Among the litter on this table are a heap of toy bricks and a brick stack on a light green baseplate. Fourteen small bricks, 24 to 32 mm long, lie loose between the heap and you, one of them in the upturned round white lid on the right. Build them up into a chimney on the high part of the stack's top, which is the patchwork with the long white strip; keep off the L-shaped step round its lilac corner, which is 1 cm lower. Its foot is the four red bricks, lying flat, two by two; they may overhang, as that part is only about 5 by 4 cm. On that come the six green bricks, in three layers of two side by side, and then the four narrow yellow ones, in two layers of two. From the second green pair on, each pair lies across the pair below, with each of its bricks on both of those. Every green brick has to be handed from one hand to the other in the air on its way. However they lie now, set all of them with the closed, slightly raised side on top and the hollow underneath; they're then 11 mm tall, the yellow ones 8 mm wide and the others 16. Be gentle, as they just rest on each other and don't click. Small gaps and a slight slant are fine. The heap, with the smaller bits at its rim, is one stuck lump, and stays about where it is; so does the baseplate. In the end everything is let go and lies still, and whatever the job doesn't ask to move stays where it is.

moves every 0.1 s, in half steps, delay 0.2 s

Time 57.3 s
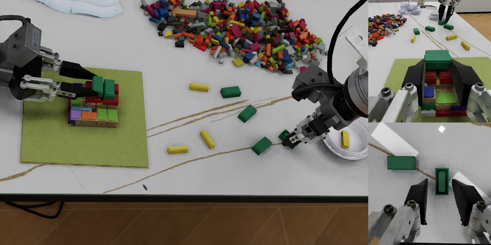C554 R588720400477595521570501572030e604607304 L509707405598518505505501400031e413674316

R506502501500500498478
R504500503500500498485
R504500503500500498493
R504500503500500498493
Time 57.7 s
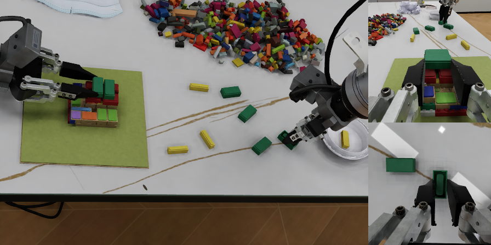C554 R589720400478595521569500572016e603606305 L509708405598518505505501400031e413674316

R502500500500500500493
L498500500500500502514
L498500500500500502508
L500498502500500500505
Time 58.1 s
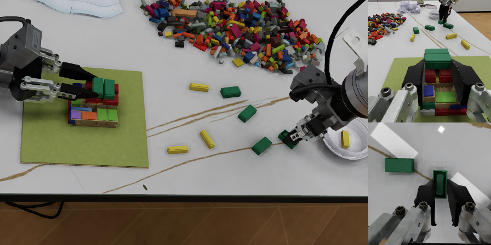C554 R589720401478595521569500572016e603605305 L509708405598518505505501400034e413674316

hold
hold
hold
R500488500
